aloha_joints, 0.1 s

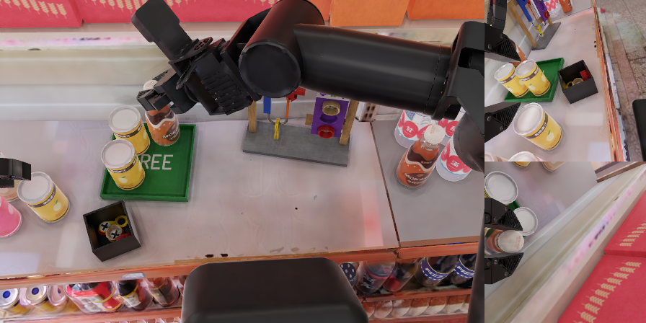R joints 64 -167 -81 -87 -127 37 -24, 515 187 183, 44 56 -71, 79 -62 0, 30. L joints -16 120 -17 -94 -59 -67 40, 353 390 177, 29 -64 -71, 12 76 -64, 56. Camera 1 -2 852, 49 4 -87, 2 -100 -4
[-0.278, 2.099, -0.292, -1.645, -1.028, -1.171, 0.690, 0.55, 1.110, -2.911, -1.409, -1.520, -2.219, 0.654, -0.424, 0.30]

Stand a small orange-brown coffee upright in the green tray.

[-0.278, 2.099, -0.292, -1.645, -1.028, -1.171, 0.690, 0.53, 1.137, -2.909, -1.396, -1.538, -2.199, 0.628, -0.428, 0.10]
